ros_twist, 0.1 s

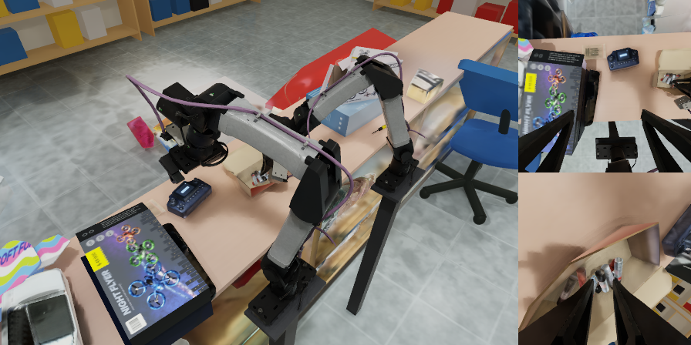R 315 28 48, 34 31 -89, 58 68 45, 25. L 274 351 294, 44 -1 -90, -2 -100 0, 90. Camera -289 714 857, 51 -55 -66, -73 -68 0

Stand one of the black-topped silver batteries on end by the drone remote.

right_twist: {linear: {x: 0.007, y: 0.009, z: -0.023}, angular: {x: 0.00, y: 0.00, z: 0.00}}
right_gripper: {position: 0.026}
left_twist: {linear: {x: 0.000, y: 0.000, z: 0.000}, angular: {x: 0.00, y: 0.00, z: 0.00}}
left_gripper: {position: 0.090}
